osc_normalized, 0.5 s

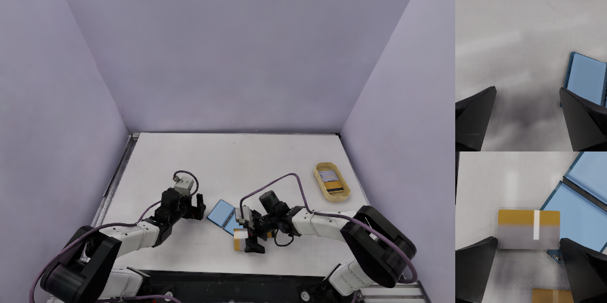R 186 -40 24, -6 77 -63, 100 2 -6, 85. L 312 165 49, 78 -35 -51, -32 -94 16, 91. Camera -121 20 857, 66 1 -75, 0 -100 -1

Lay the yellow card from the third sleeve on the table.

[-0.111, -0.098, -0.010, -0.131, 0.159, -0.007, -0.77, 0.000, 0.000, 0.000, 0.000, 0.000, 0.000, -1.00]
